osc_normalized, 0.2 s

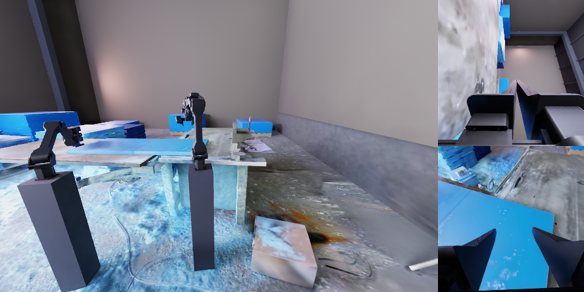R 439 -313 199, 70 15 -70, 21 -98 0, 65. L 643 646 93, 91 40 2, -1 -2 100, 0. Camera -842 -387 378, 95 -14 -28, -15 -99 0

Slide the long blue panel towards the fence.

[0.000, 0.000, 0.000, 0.000, 0.000, 0.000, -0.50, -0.003, 0.006, -0.009, -0.004, 0.005, 0.003, 1.00]
